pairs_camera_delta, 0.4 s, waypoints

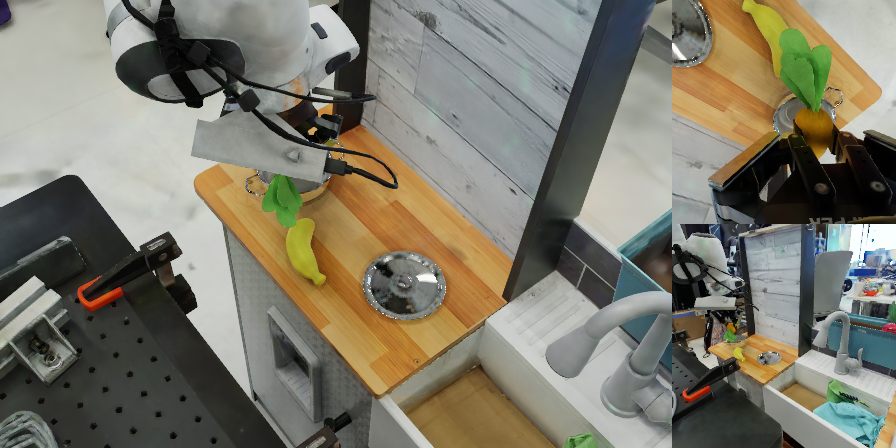R -58 -84 1016, 4 38 92, -97 -19 12, 26. Camera 853, 0 -62 -79

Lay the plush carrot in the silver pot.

position x=+3 y=-4 z=+1 rotation rx=+0.3 ry=+2.1 rz=+0.8 grip=-25
